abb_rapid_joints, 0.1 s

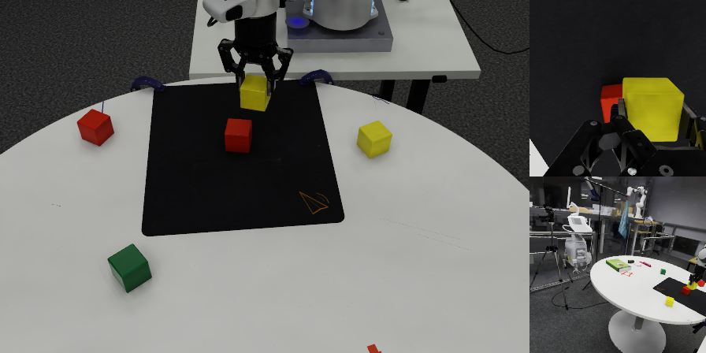R joints -9 2 -21 -154 8 160 -24, 368 -216 118, 3 -1 -100, 27 96 0, 51. Camera 1248 -213 810, -68 1 -73, 2 100 0
MoveAbsJ [-9.4,1.8,-20.5,-154.3,8.3,159.7,-23.9], vmax, fine, tool0;
g_MoveTo 51.3;

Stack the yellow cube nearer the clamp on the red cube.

MoveAbsJ [-11.7,12.4,-19.5,-142.4,15.0,155.1,-39.1], vmax, fine, tool0;
g_MoveTo 11.8;
